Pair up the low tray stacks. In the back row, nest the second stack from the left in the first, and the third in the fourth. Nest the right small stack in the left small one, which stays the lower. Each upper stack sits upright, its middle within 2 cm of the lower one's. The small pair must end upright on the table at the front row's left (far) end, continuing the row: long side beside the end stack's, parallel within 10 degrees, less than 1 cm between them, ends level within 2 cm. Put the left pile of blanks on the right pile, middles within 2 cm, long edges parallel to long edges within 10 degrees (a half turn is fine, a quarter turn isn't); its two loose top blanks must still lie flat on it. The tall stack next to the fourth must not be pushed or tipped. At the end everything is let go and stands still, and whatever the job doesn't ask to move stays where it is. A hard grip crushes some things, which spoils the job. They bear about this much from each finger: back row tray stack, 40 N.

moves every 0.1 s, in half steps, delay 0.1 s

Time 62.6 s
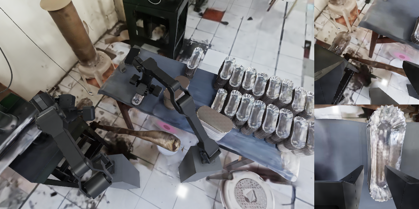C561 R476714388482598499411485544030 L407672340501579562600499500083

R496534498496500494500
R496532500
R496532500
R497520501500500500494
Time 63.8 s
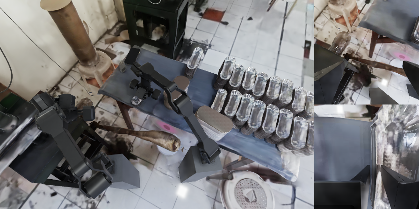C561 R475722388486599497411489544012 L407672340501579562600499500083

R500500500500500500495
R500486500500500500504
R500472500499500502500
R500468500503500503500
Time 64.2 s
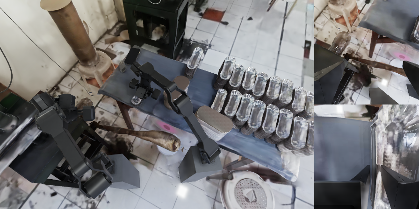C561 R474721388486599497411488544012 L407672340501579562600499500083

R501470498
R498484499
R500492500
hold
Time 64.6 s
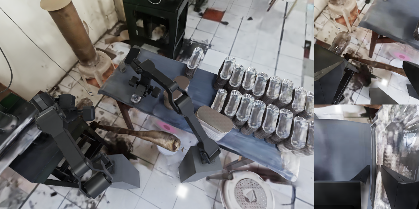C561 R475716388485599498411487544012 L407672340501579562600499500083

hold
hold
R512470499501508503500
R523440497499518506500
R542406499503530508500
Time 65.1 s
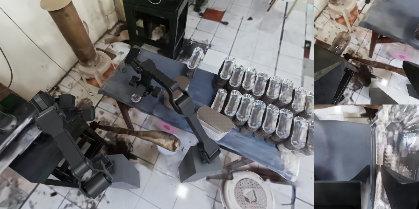C561 R476713388484599499413486546012 L407672340501579562600499500083

R555390498506536507500
R563414497499550502500
R567444497490562498500
R567472497489572495500
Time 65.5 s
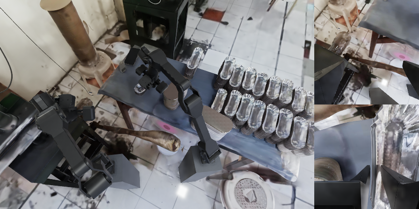C561 R486694388482598505430483570012 L407672340501579562600499500083

R566484499492576492500
R569494498495578496500
R571500498498576499500
R572502499500578500500
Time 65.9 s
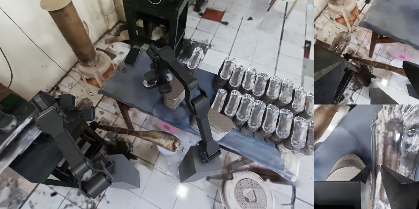C561 R500691387490599508474489596012 L407672340501579562600499500083

R572502499500578500500
R573500497500578500500
R573500497499578502500
R573502497501576503500
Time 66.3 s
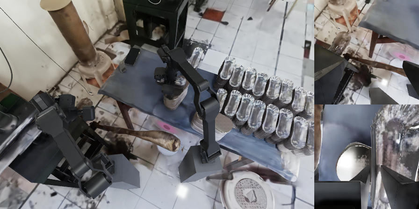C561 R515691387497599513528489595012 L407672340501579562600499500083

R575502498502576501500
R573502497500578500500
R573500497499578502500
R573500497499578502500
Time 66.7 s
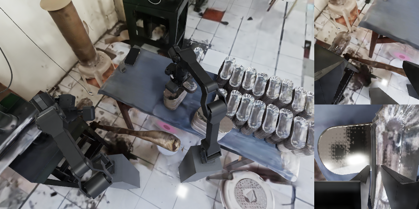C561 R528691387504599514568487572012 L407672340501579562600499500083

R573500497500576500500
R574500496500578500500
R574502496502578501500
R572500495502576501500
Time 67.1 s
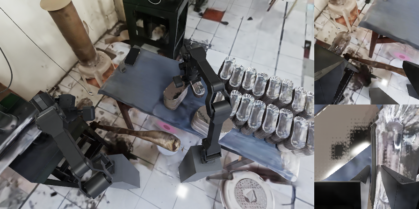C561 R545691386512599510597487520012 L407672340501579562600499500083

R572500495502578501500
R576506496500574500500
R580512498500570500500
R578524491500544500500
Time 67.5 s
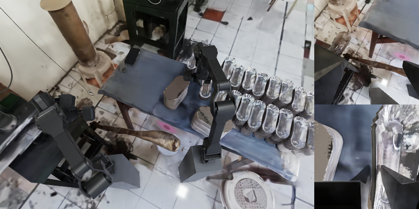C561 R560692385516599503594486468012 L407672340501579562600499500083

R575532483500522500500
R567530468
R561518461
R549520463
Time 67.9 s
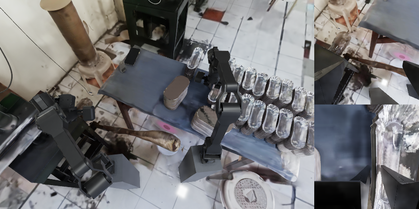C561 R573697382517599501587486454012 L407672340501579562600499500083

R541526468
R523532482
R510536493
R500532500
